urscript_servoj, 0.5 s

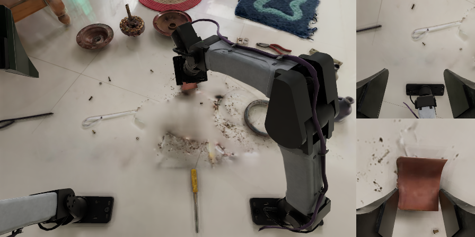R joints 34 133 109 -37 12 21, 457 -30 29, 50 8 -86, 17 -99 0, 62. L joints 11 85 110 -87 5 10, 274 354 300, 47 1 -88, 0 -100 -1, 87. Camera 54 8 551, 41 1 -91, 1 -100 0
servoj([0.5931, 2.3279, 1.9014, -0.6478, 0.2139, 0.3661]) # right
rq_move(74) # right
servoj([0.1927, 1.4855, 1.9165, -1.5204, 0.0832, 0.1768]) # left
rq_move(0) # left

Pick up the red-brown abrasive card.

servoj([0.6132, 2.2351, 1.9299, -0.8481, 0.0169, -0.0015]) # right
rq_move(107) # right
